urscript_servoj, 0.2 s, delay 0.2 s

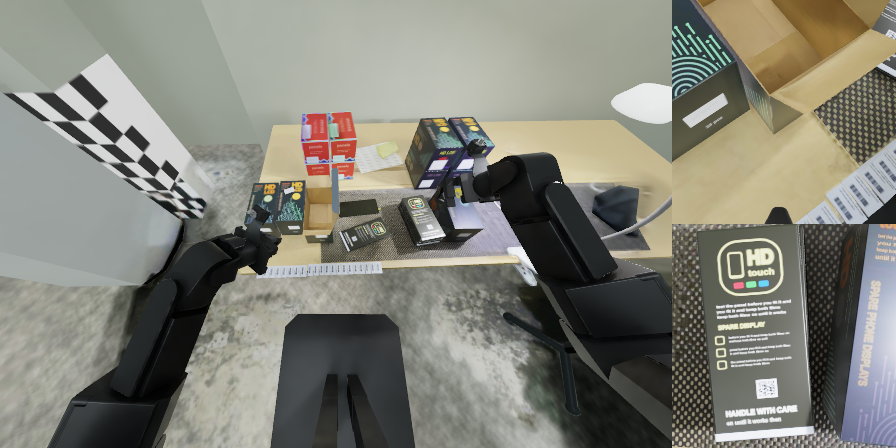R joints -16 37 16 -109 -36 -17 88, 532 -293 228, 39 6 -92, 14 -99 0, 99. L joints -14 -23 -2 122 29 -20 -61, 417 177 190, 58 -41 -71, -58 -82 0, 0. Torso joints 13. Base. Camera 217 26 627, 50 1 -87, 1 -100 0
servoj([-0.2855, 0.6428, 0.2878, -1.9033, -0.6268, -0.2899, 1.5405]) # right
rq_move(2) # right
servoj([-0.2462, -0.4032, -0.0393, 2.1380, 0.4977, -0.3497, -1.0673]) # left
rq_move(255) # left
set_torso([0.013])
set_base([0.000, 0.000, 0.0000])

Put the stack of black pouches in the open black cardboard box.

servoj([-0.2855, 0.6365, 0.3549, -1.8216, -0.6413, -0.2749, 1.4150]) # right
